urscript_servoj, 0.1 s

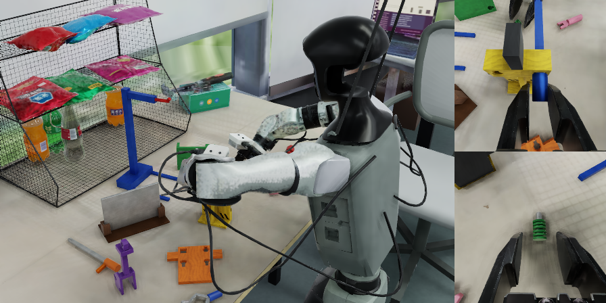R joints -49 -57 53 16 44 14 43, 326 -108 15, 30 68 -67, 91 -41 -2, 39. L joints -101 83 -110 -21 -71 10 -29, 249 69 95, 14 -68 -72, -98 -21 1, 17. Camera -261 819 710, 48 -73 -49, -84 -55 0
servoj([-0.8609, -0.9920, 0.9183, 0.2877, 0.7662, 0.2414, 0.7459]) # right
rq_move(133) # right
servoj([-1.7712, 1.4479, -1.9209, -0.3712, -1.2357, 0.1788, -0.5065]) # left
rq_move(203) # left

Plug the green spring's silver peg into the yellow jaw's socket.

servoj([-0.8725, -0.9624, 0.9313, 0.3109, 0.7424, 0.2377, 0.7359]) # right
rq_move(132) # right
servoj([-1.7713, 1.4573, -1.9232, -0.3893, -1.2255, 0.1827, -0.4958]) # left
rq_move(255) # left
